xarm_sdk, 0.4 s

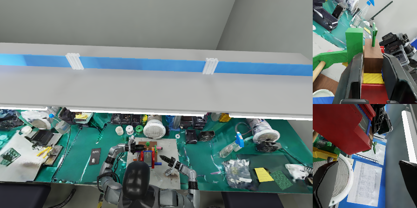R 240 -102 188, 42 91 -1, -27 13 95, 71. L 290 26 192, 9 -100 0, -79 -8 61, 22. Camera -48 -66 1090, 64 3 -76, 7 -100 2
right.set_servo_cartesian([239.9, -101.8, 188.4, 90.5, 17.3, 155.6])
right.set_gripper_position(738)
left.set_servo_cartesian([289.7, 25.8, 192.4, 90.2, -52.6, 5.3])
left.set_gripper_position(227)

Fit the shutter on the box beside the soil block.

right.set_servo_cartesian([240.0, -101.6, 188.5, 90.5, 17.2, 155.6])
right.set_gripper_position(748)
left.set_servo_cartesian([289.6, 26.9, 193.2, 89.5, -52.6, 5.8])
left.set_gripper_position(374)
